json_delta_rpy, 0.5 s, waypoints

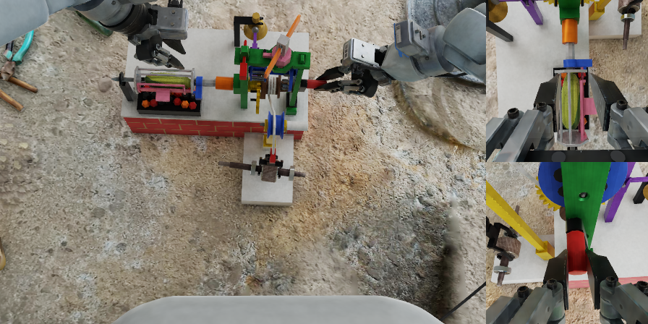R 507 -133 252, 6 70 -71, 100 -7 2, 16. L 527 118 323, 0 -40 -92, -100 5 -2, 27. Camera 104 12 1201, 26 0 -97, -1 -100 0

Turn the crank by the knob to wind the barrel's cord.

{"right": {"position": {"x": -21.9, "y": 3.5, "z": -19.7}, "rotation": {"roll": -0.1, "pitch": 0.9, "yaw": 0.8}, "grip": 0.11}, "left": {"position": {"x": 0.1, "y": 0.0, "z": 0.0}, "rotation": {"roll": 0.0, "pitch": 0.1, "yaw": 0.0}, "grip": 0.28}}
